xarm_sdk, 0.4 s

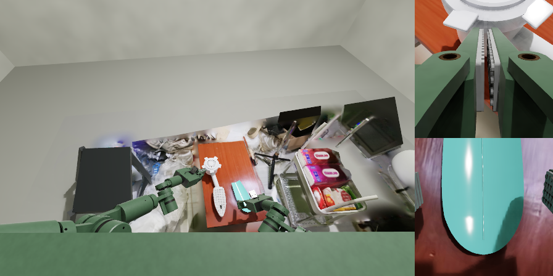R 444 -211 58, 41 14 -90, 31 -95 0, 83. L 597 20 85, 55 -47 -69, -64 -77 2, 3. Base. Camera 114 2 1014, 62 -1 -79, 0 -100 0
right.set_servo_cartesian([444.4, -210.8, 57.8, -179.9, -25.8, 18.2])
right.set_gripper_position(824)
left.set_servo_cartesian([597.0, 19.5, 84.8, 178.6, -46.3, -38.8])
left.set_gripper_position(26)
base.move(0.0, 0.0, 0.0)

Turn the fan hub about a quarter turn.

right.set_servo_cartesian([418.5, -219.5, 74.1, -179.8, -30.6, 18.6])
right.set_gripper_position(837)
left.set_servo_cartesian([621.3, 37.2, 85.4, 178.5, -46.3, -38.6])
left.set_gripper_position(35)
base.move(0.0, 0.0, -0.1)
